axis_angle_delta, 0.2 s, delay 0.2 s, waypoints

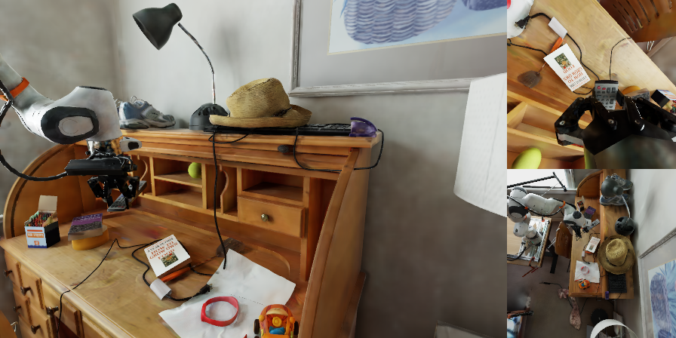R 556 109 203, 15 14 -98, -67 74 0, 50. Camera 238 -663 464, 77 61 -20, 62 -79 0

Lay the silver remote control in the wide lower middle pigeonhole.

position: 3.5 -4.1 -3.2; rotation: -0.15 0.27 0.95 0.6; gripper: 0.9
